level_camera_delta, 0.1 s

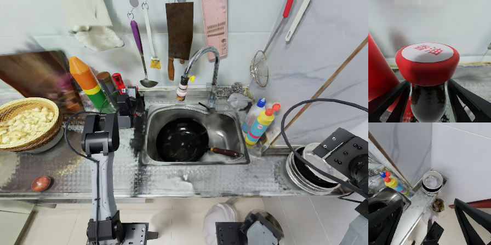R 363 312 128, 60 64 48, 62 0 -78, 97. L -293 633 672, 2 20 98, 100 0 -2, 71. Camera 695, -1 80 60, 100 2 0

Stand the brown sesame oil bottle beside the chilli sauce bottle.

R500500500500500500501 L502484490502501500501
